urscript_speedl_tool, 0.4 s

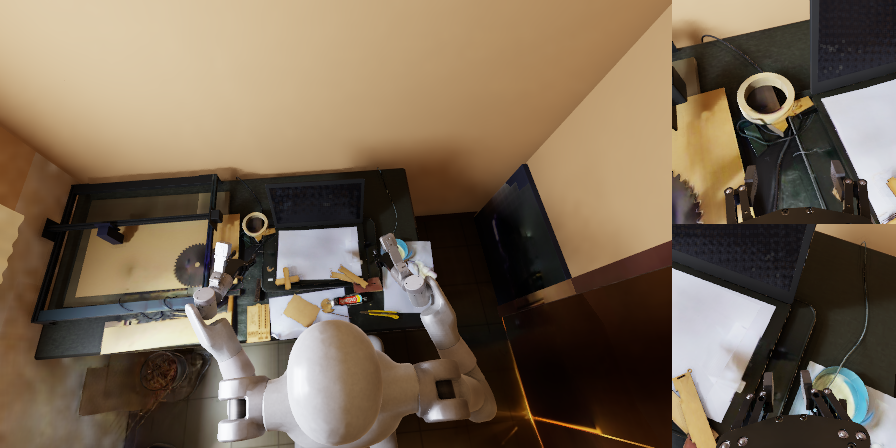R 153 1110 386, -32 62 72, 88 -9 47, 26. L -349 1120 372, 18 58 79, 98 -4 -20, 71. Camera 1268, -1 91 41, 100 1 0

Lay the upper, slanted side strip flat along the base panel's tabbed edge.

speedl(in_tool([-0.010, -0.106, -0.021, 0.34, -0.11, -0.61]), a=5) # right
rq_move(164) # right
speedl(in_tool([0.000, 0.000, 0.000, 0.00, 0.00, 0.00]), a=5) # left
rq_move(0) # left
